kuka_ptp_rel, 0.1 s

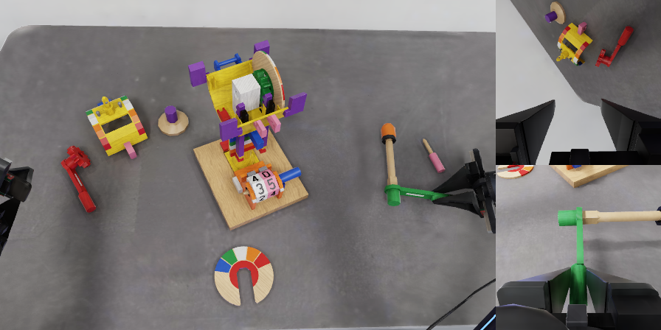R joints -35 126 90 -81 -42 52, 324 -385 55, 8 75 -66, 99 -13 -4, 18. L joints 9 36 45 -43 7 -54, 244 308 226, 81 -1 -59, -50 52 -69, 52. Camera 8 -2 700, 51 -2 -86, 0 -100 2

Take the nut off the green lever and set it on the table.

R: PTP_REL {A1 1.73, A2 -0.87, A3 -0.63, A4 0.14, A5 0.11, A6 -0.43}
R: GRIP(0.0)
L: PTP_REL {A1 -0.25, A2 0.30, A3 -0.15, A4 -0.14, A5 0.84, A6 -1.62}
L: GRIP(42.3)
